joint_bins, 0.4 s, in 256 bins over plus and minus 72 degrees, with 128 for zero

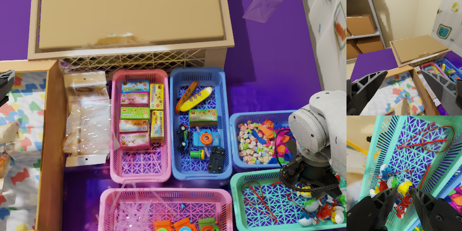R joints -44 -46 9 -69 -24 -4 72, 347 -319 30, -21 -14 -97, 82 51 -25, 34. L joints 91 -82 -117 -116 26 52 -61, 462 309 288, 78 -21 -59, -24 -97 2, 79. Camera 95 -35 948, 41 2 -91, 5 -100 0

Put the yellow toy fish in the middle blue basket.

130 128 125 129 130 128 127 40 128 128 128 128 128 128 128 255
